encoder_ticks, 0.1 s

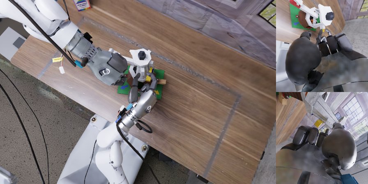R joints -62 -19 -42 -133 -11 -41 -54, 526 -46 293, 82 54 -18, -56 83 -3, 24, tips -36 -149 236, -34 -181 237, -13 -152 139, 9 -147 136, 26 -157 126. L joints -51 53 95 -106 45 -58 2, 471 33 354, 45 -6 -89, -12 -99 0, 25, tips -35 141 237, -34 174 237, -12 143 142, 9 141 144, 23 151 131. Camera 318 -134 956, 20 11 -97, 48 -88 0
1340,1837,1569,539,1920,1587,1431,24,-36,-149,236,-34,-181,237,-13,-152,139,9,-147,136,26,-157,126,1467,2656,3130,840,2559,1383,2067,25,-35,141,237,-34,174,237,-12,143,142,9,141,144,23,151,131

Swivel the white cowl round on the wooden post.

1328,1871,1580,559,1890,1596,1460,27,-35,-150,236,-33,-180,237,-13,-152,139,9,-147,136,26,-157,126,1467,2656,3130,840,2559,1383,2067,28,-35,142,237,-34,173,236,-12,144,142,9,141,144,23,151,131
